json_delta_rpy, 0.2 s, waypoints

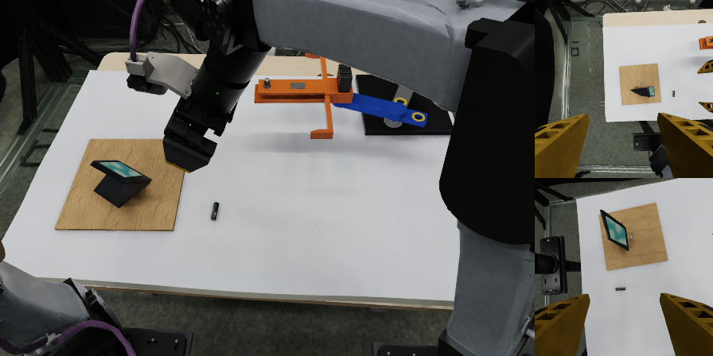R 262 138 165, 0 50 -87, 99 -11 -7, 83. L 223 370 303, 47 0 -89, -3 -100 -1, 80. Camera -85 -3 556, 58 6 -81, 6 -100 -3

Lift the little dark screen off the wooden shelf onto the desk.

{"right": {"position": {"x": -3.6, "y": 71.8, "z": -9.3}, "rotation": {"roll": 3.9, "pitch": -1.7, "yaw": 15.2}, "grip": 0.88}, "left": {"position": {"x": 0.0, "y": 0.0, "z": -0.1}, "grip": 0.87}}
